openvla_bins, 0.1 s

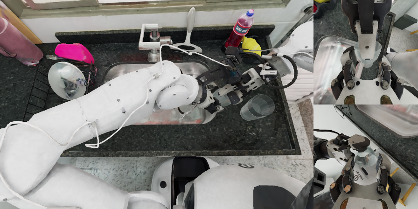R 224 -27 538, -72 51 47, 64 21 74, 66. L 207 -14 552, 74 13 66, 28 83 -48, 60. Camera 924, -4 -32 -95

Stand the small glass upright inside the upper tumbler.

128 128 128 128 128 128 54 128 128 128 128 128 128 172
